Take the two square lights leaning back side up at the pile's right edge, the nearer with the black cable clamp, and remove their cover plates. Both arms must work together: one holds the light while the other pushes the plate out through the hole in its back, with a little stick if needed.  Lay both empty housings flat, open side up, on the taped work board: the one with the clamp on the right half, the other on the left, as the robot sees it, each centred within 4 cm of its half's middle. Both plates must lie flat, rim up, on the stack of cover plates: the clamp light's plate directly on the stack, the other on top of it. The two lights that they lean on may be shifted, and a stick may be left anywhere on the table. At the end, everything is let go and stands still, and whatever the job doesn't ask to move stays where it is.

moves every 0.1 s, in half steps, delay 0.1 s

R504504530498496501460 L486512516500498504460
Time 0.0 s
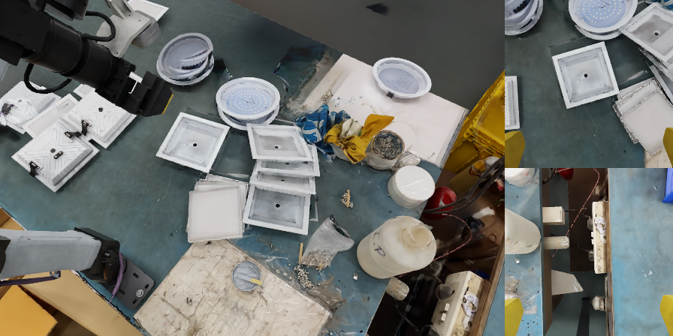C563 R596601242525589538582501443094 L450599341529588539583498444095

R508508559499492503460 L472524531500496512460
R512510584498488504460 L462534545500496516468
R513502567501494502463 L467530541502496515488
R510500566503494501473 L463532544502498515494
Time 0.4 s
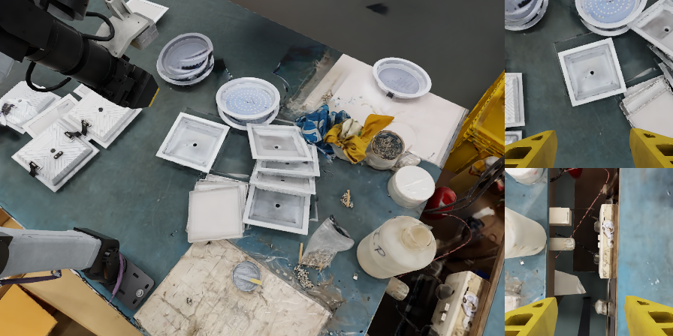C563 R597604251520591537586502448037 L447602344525589538584500445047

R502500569503494501491 L459530544505498516500
R501504586503492501500 L451536551504498518500
R502506569 L463530544503498517500
R500512566501496502500 L462530542503498517500
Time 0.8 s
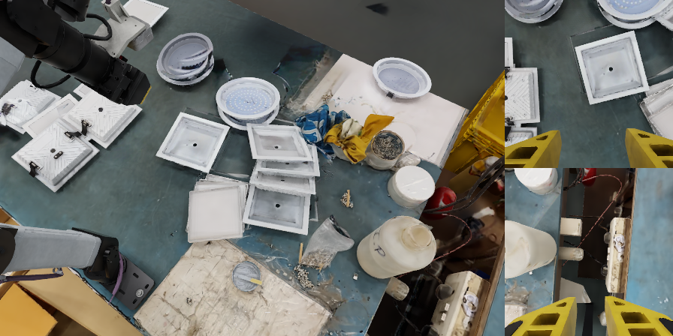C563 R597606263517591538588503453019 L441607349517591538585506447044

R496512566500496500500 L455530542503498517500
R492514582501494502500 L444538543500496519500
R493514565 L456532536500498516500
R491520562500496500500 L455532534500500516500
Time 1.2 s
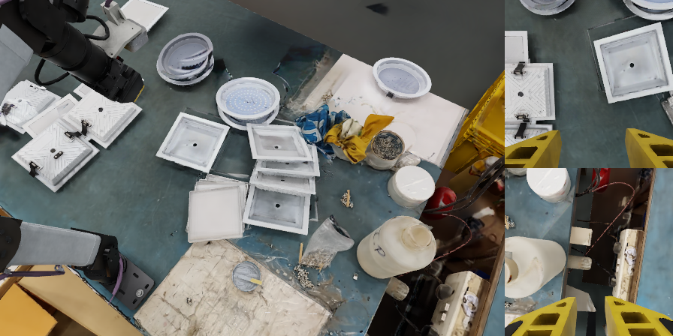C563 R596610275513592538591504458019 L434612355509592538585513449044

R486524562500496500500 L452534532500500516500
R481526577500494500500 L439538535499498517500
R488522564 L452534529498498515500
R485526560500498500500 L451534528498498515500
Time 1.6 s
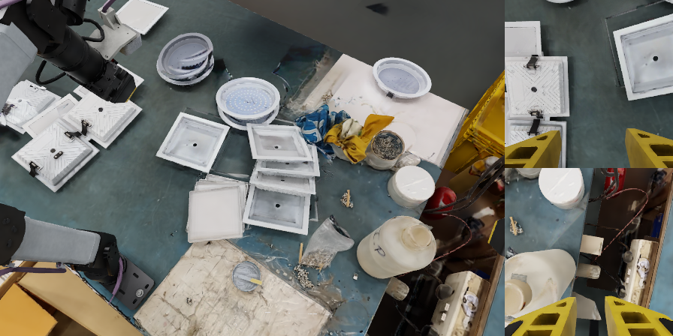C563 R593614283510592537592505462019 L428616358503593537584517449044

R481530561500498500500 L447534525497498518500
R474534572502494499500 L437540527495498519500
R480528559 L450534521496498516500
R480532555500496500500 L449536520495500515500
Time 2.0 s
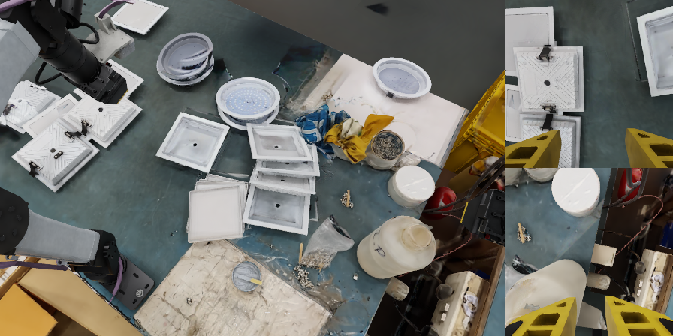C563 R589620293508593536594505466019 L421621361496594535584522450044

R478534556500498500500 L446536515495500515500
R470540565500496500500 L434542515494498518500
R474536553 L446536512495498515500
R472540550500498500500 L448536511492498514500
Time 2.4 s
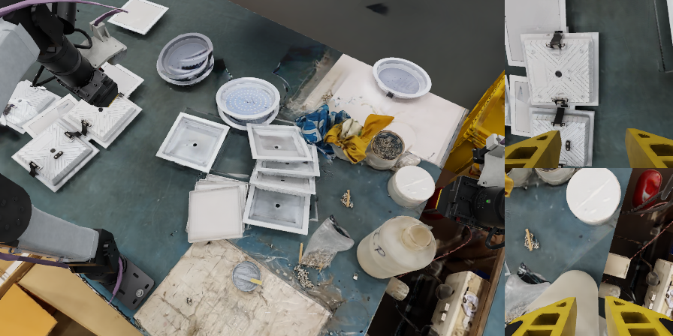C563 R584627301506593535595506469019 L413626362490594532583526450044

R470540551502498499500 L445534510492500514500
R463548558500496500500 L434542507492498517500
R470544547 L445538503492498514500
R469550545498496501500 L446538500492500514500
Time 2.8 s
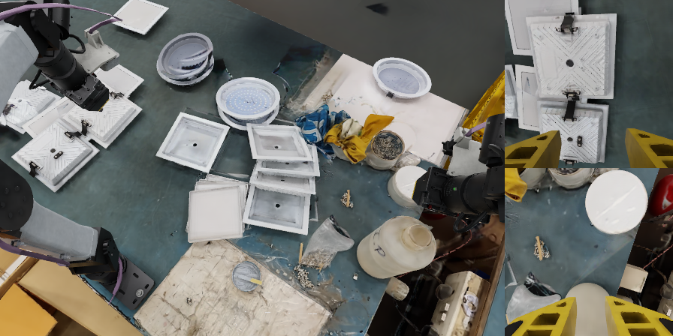C563 R579634308504594535596506473019 L406631363484595528582529450044

R466546544 L442536500489500513500
R457552552502496499500 L433542499488498515500
R463546539 L447538497489498513500
R461556536496496500500 L449538494489500513500
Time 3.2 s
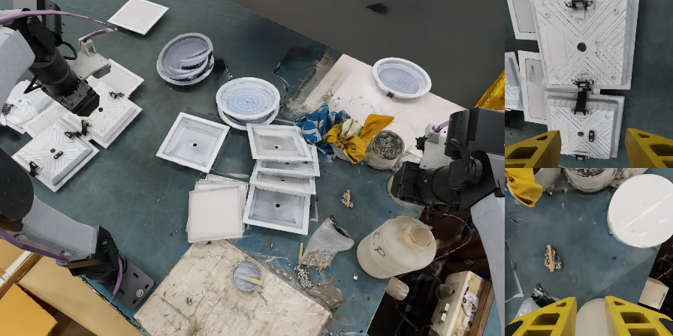C563 R573640314502593535597507476019 L398636362479595524581531450044

R463558535496498500500 L445538491488500512500
R457562538497496499500 L437542489487498513500
R462552533 L444538489488498512500
R464544529500498500500 L455534488490500511500
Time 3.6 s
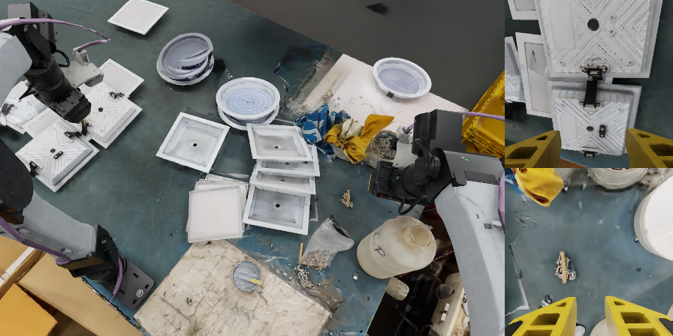C563 R566649319500594533598507479019 L390641361474595519580532449044

R471538522 L460528489491500508500
R475540517497500499500 L462526488491500508500
R478542514 L465526489491500508500
R479542508 L472524489490500506500
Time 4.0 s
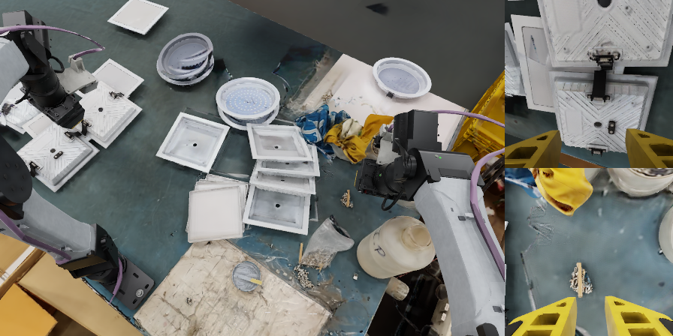C563 R561654323499594535598507482019 L385644359470594516578534448044

R484534508 L475522490491500505500
R485528507497500499500 L476520491493498504500
R487528506 L478520490493498504500
R487530506 L479520489493498504500
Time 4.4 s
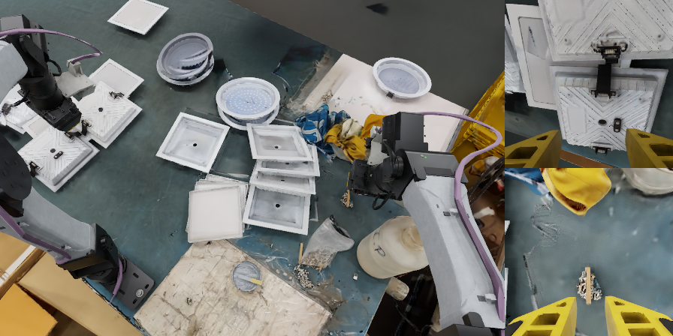C563 R559656324499594535598508482019 L383645359469594515578534447044

R486536504495500499500 L479522489490498504500
R487534501493500500500 L482520490492498502500
R490528499493500500500 L486516492494498501500
R495522499 L490512495
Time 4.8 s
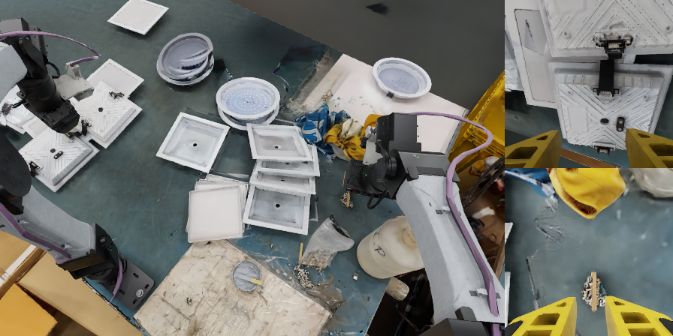C563 R557658325499594534598508483019 L381646358468594513577534447044

R496516498 L491510494
R496514498 L491510494
R496514498 L491510494
R497512499 L493510493
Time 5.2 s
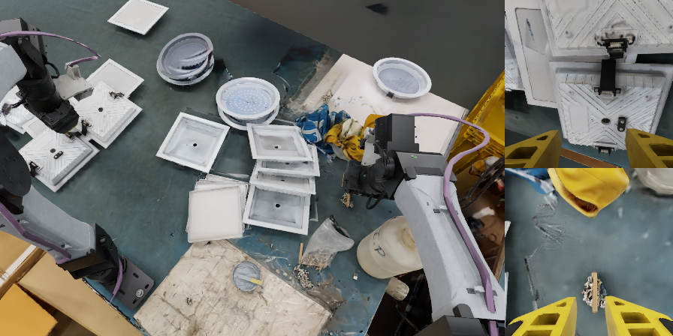C563 R557659325499594534598508483019 L380647358468594513577534447044

R499508498 L497510495
L498506497
R502496499
R502494499
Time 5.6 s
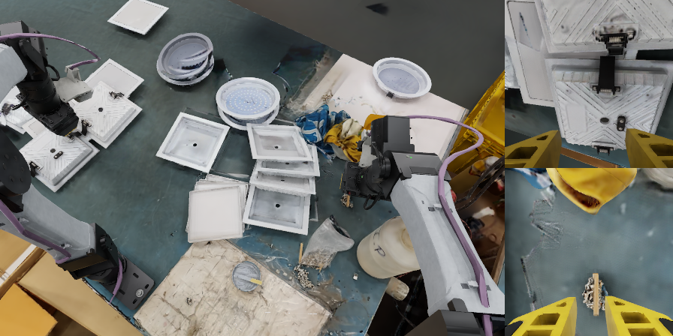C563 R557661325499595532598507483019 L380648358467594511578533446044

R500494500
hold
hold
hold
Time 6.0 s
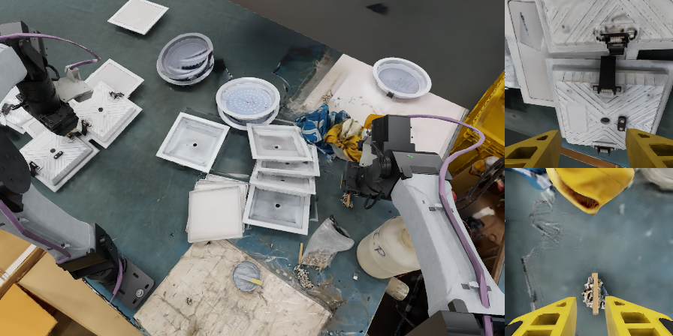C563 R557661325499595532598507482019 L380648358467594511578533447044

hold
R502522503493500500500 L496522500493498497500
R502540508487500501500 L494538501487496494500
R502554508482500502500 L491550501486494492500
R502550496482500502500 L495530503491496494500
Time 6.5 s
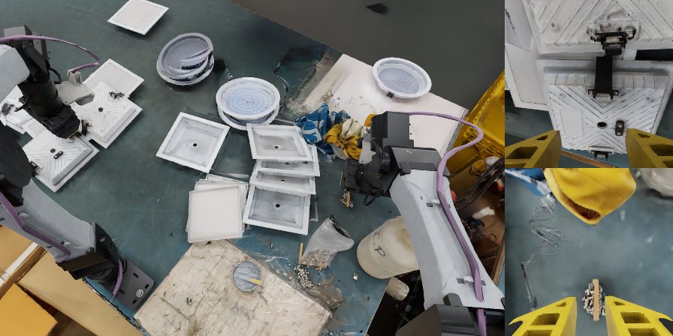C563 R557662327499595531598507482019 L379653357469595506579529446044

R502544485482500502500 L496514509496496498500
R501532486488500500500 L498508513498498497500
R502526492491500501500 L499512514
R501530495494500501500 L500512512498498497500
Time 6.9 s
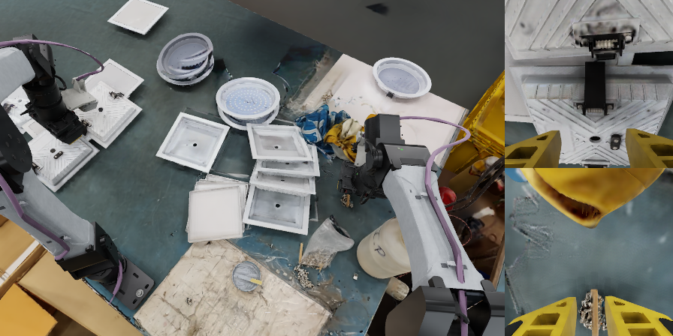C563 R557668326499597524598506482019 L378658356471596500580524445044

R501526495494500501500 L500502512
R501526495 L500502512501498497500
R502526496494500501500 L500502512499498498500
R502530496494500501500 L500506512
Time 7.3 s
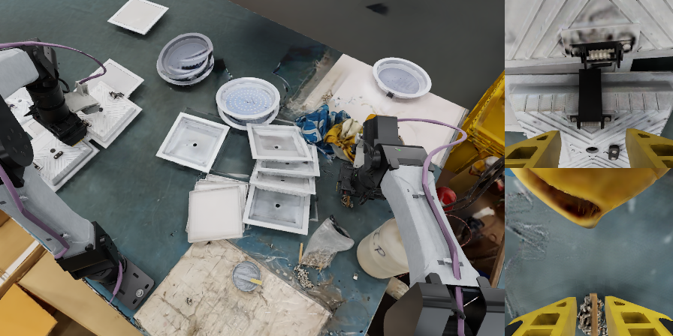C563 R557670326499597523598506482019 L378661357472596497580522444044

R502532496494500501500 L500508512498498497500
R503526493 L502502511
R501518495 L500496512
R502514496 L501490509
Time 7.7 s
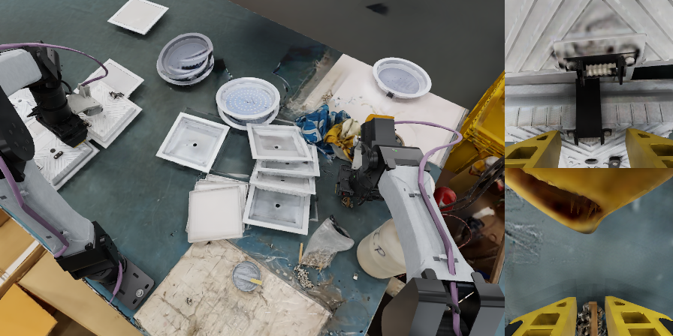C563 R557673326498598521598505482019 L378663357473596495580520444044

R502514496 L501490509
R502512496 L502492508
R502514496 L502490508
R502512496 L503492505
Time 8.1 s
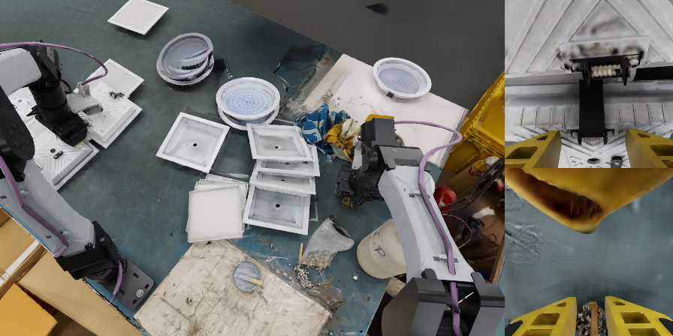C563 R557673326498598521598505482019 L378662358472596496580521444044

R502512496 L504496502
R501510497 L504500500
R501506497 L503502498
R501504497 L503502498
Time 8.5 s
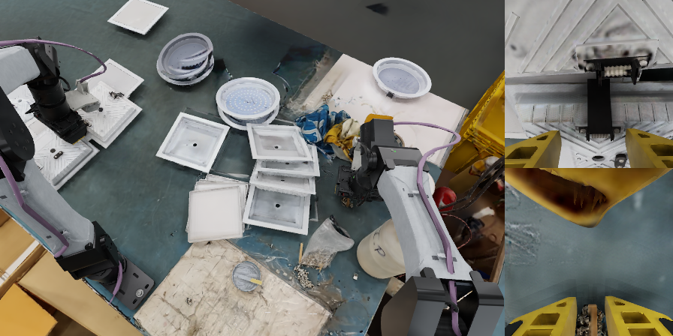C563 R557674326498598520598505482019 L378662358472596496581521445044

R499504498
hold
hold
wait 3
R499500498500500500480 L500500500501500502460
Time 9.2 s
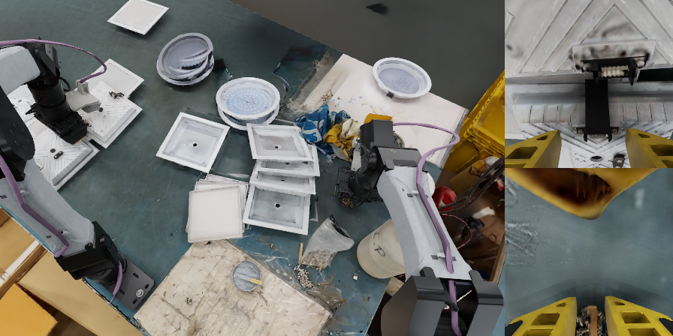C563 R557674326498598520598505482019 L378662358473596496581521445044

R500500500500500500480 L500500500501500502460
R500498500500500500494 L500500500500500500478
L502500499500500500478
L502500499500500500477
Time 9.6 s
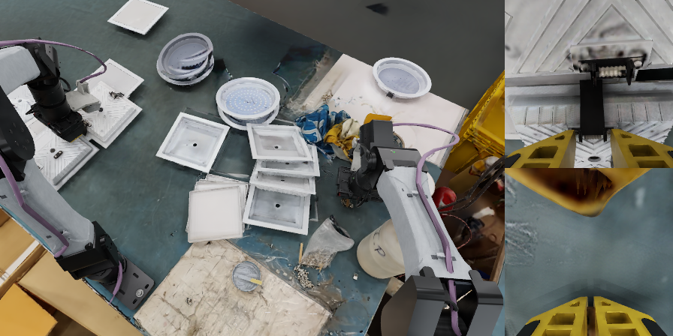C563 R557674326498598520598505482004 L378662358473596496581520445023

hold
R500472500504500500497 L500476493
R501446502509500499497 L500452488
R492422495512502500497 L524434493505494497490
R484400489515502498497 L545418501511488495490
R473384479516504500497 L567422510516482492490
R462376476518504498497 L586436513517478490490
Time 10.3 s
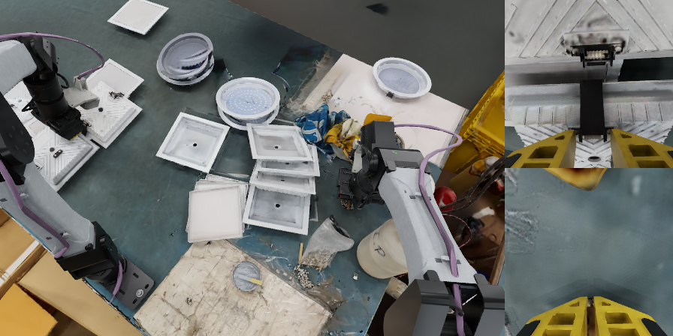C563 R556670323498598520598506481004 L383655358476597497584519449023

R454382472516504500497 L592452509515474486490
R466412479513504499497 L565464503512478488490
R468424470511506498497 L563462499512476488490
R469430460508508498496 L568458500514474489490
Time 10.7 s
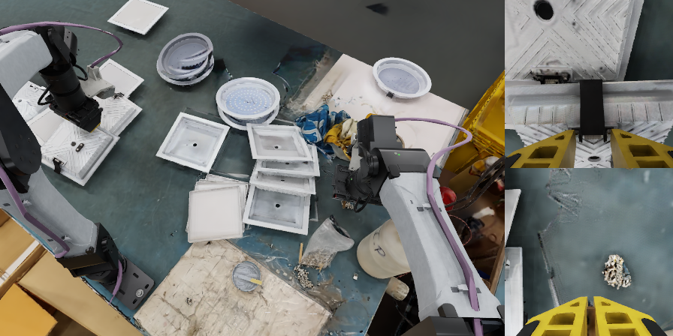C563 R550659319498597525598507481004 L395653359483598498588515456023

R463422450508508498497 L581454502515470486490
R469422468512506497496 L565458503513478490490
R473426463512508497496 L566460497510476489490
R475438452512510497497 L569460493509472488490
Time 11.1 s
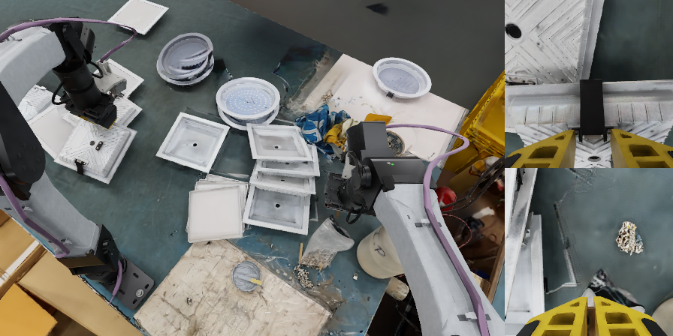C563 R544654312498597525598507479004 L407650358489599500594510467023

R472446440510510496497 L580458489509470485490
R472452442512510497496 L591456484508470483490
R474456450518510498496 L592458479506468482490
R481466453518510498496 L588462475504466484490
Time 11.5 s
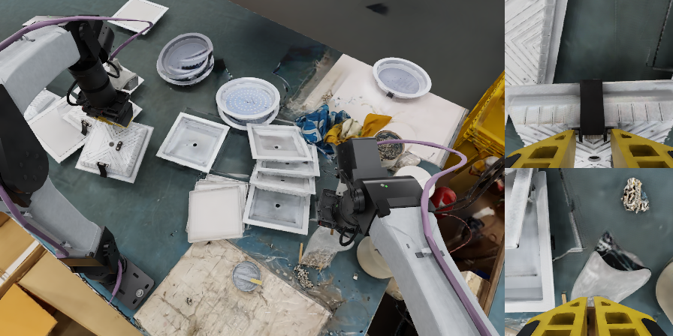C563 R540652301499597522597506477004 L419647357495600500597505477023

R489478455518510498496 L586466468501464483490
R491486459518510498497 L585468462498464482490
R493490462518510498497 L581470460498464482490
R493494462518510498496 L578476452494464483490
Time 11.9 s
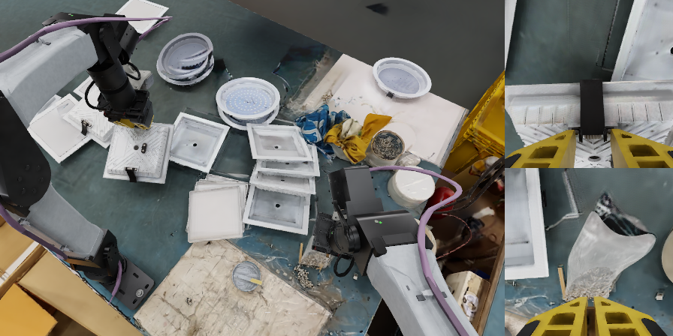C563 R538656289501597523596506473004 L434644352503600500600497493023

R493496462521510499497 L578480443490464483490
R495496461519510500497 L572484442488464484490
R494496456519512500497 L571486436484464486490
R493496455521512499497 L569488432483464487490
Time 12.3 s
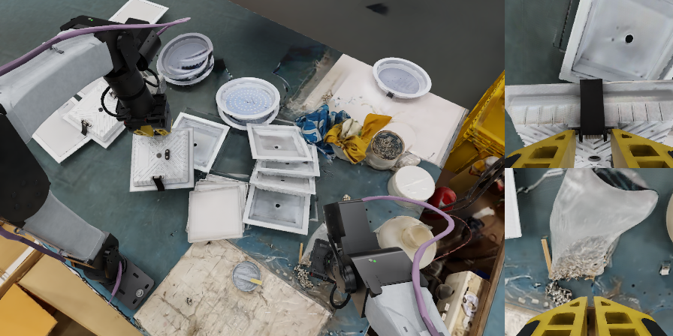C563 R537660280501597523595506470004 L445643346510599497599490506024

R492496453521512499497 L565488434483466487490
R492498453518512498497 L562490429481464488490
R493502458516512500497 L560490426479464489490
R493502462513512499497 L554490427480466491490
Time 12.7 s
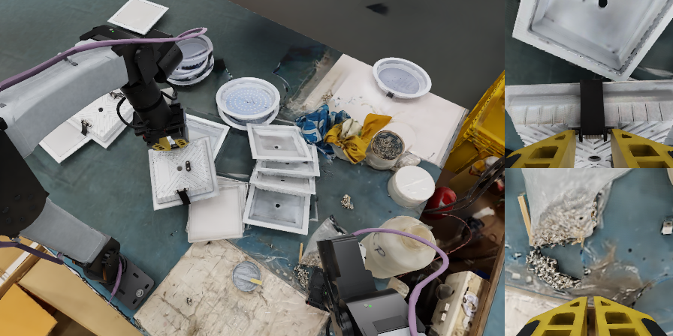C563 R535664269502597525594506467004 L456643337516598491597487521024

R496510474508510498497 L552492424479466492490
R499514491504510495497 L549496423477464493490
R501518502501508495496 L546500425476466496490
R502520503499506494497 L538510439481472495490
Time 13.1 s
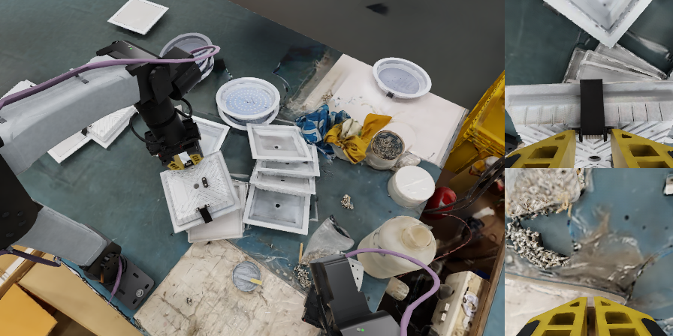C563 R534669263504597524593505463004 L465644325520596482592489538024

R504520502496504493497 L528516454485476495490
R504514502497504495497 L520518467490480495490
R503506505 L514516480494486494490
R501500509502502496497 L513514490499492494490
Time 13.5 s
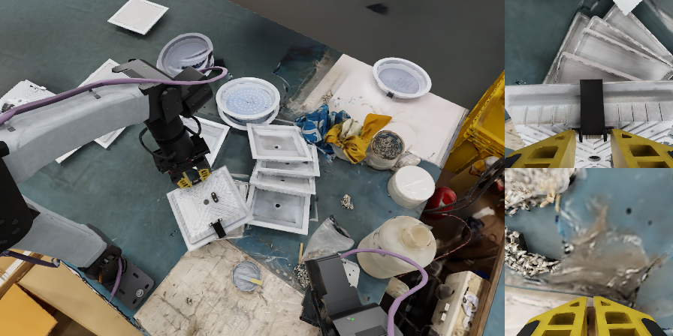C563 R535673262505598519593502462004 L468648320521595477588492547024

R502498511 L510512494501496495490
R502500508501502495497 L509510495
R501500506 L506510494
R500498504 L506510494
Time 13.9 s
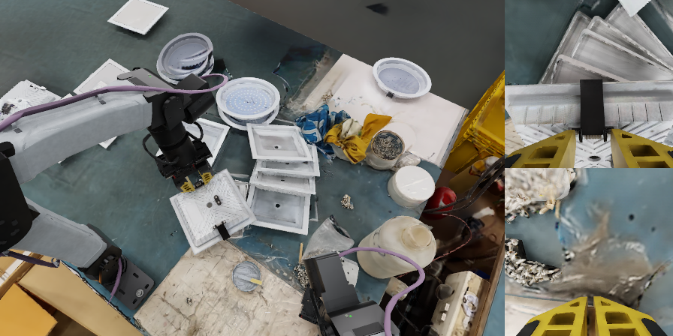C563 R535674263507598520592501462004 L469651319522595478587492549024

R498496501 L504510495
R498496501 L504504495
R497494499 L504500495
R497494499 L503498493
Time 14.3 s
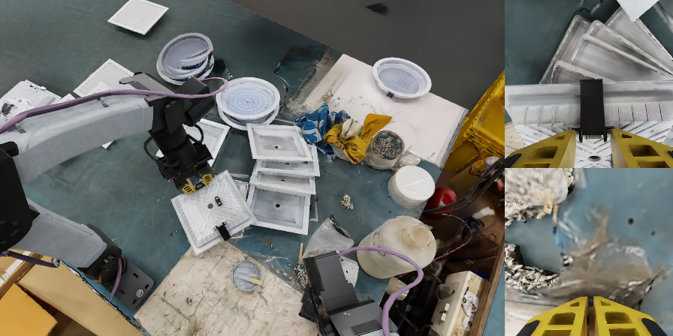C563 R535674264507598520592501461004 L469653319522595479587491549024

R497494499 L502498492
R497494499 L502498492
R497494499 L502496492
R499494498 L502496492
